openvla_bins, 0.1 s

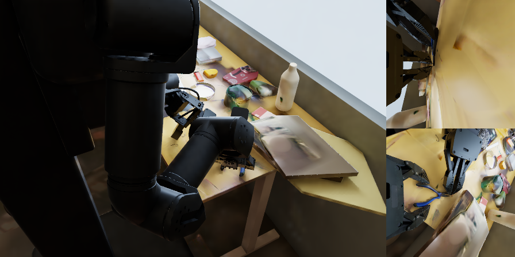R 134 119 1020, 13 31 94, 96 18 -19, 73. L 154 56 1068, 81 55 20, 23 -62 75, 7. Camera 783, 0 -74 -68

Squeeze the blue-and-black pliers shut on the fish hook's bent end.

128 128 127 127 128 129 162 128 128 128 128 128 128 0
